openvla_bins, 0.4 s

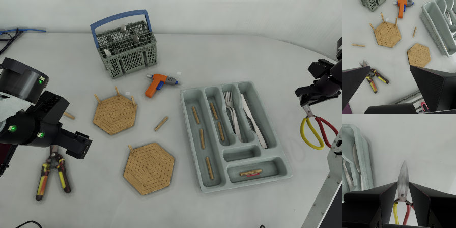R 451 -34 632, 0 48 88, 99 -13 8, 28. L -245 56 460, 10 25 96, 93 33 -18, 88. Camera 634, 0 -48 -88

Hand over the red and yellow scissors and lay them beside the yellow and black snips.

62 128 110 120 151 180 0 150 120 130 130 144 153 226
